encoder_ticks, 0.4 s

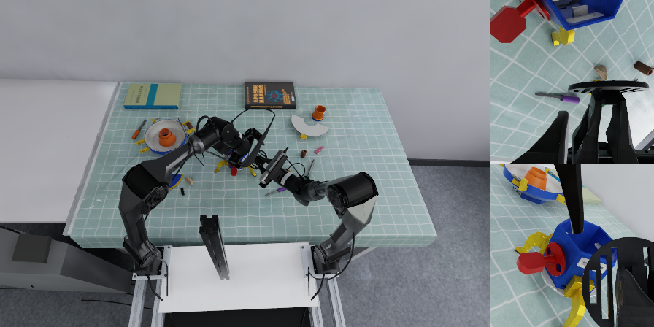R joints 23 97 -23 -23 -58 -19, 321 -79 145, 73 65 -21, 66 -60 45, 16. L joints -44 107 -95 -15 55 -81, 325 -50 189, 18 -48 -86, 66 -59 47, 91. Camera -194 -8 968, 52 -2 -85, -1 -100 2
2307,3156,1783,1789,1389,1831,16,1547,3265,965,1879,2674,1125,91

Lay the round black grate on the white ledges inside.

2307,3155,1783,1789,1389,1831,0,1548,3265,956,1888,2690,1118,91
